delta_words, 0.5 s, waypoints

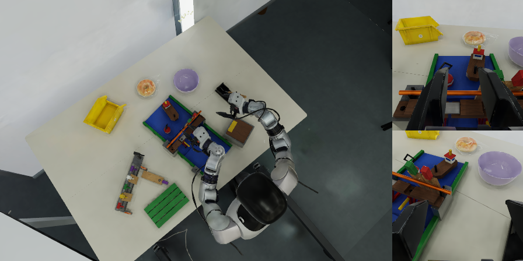R 112 1045 448, -86 42 30, 32 -2 95, 82. L -40 1057 335, -74 20 64, 66 4 75, 30. Camera 1215, 0 95 30, 100 0 0

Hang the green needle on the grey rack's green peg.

R right 0 L right 34 down 13 away 31 cw 4 open 1
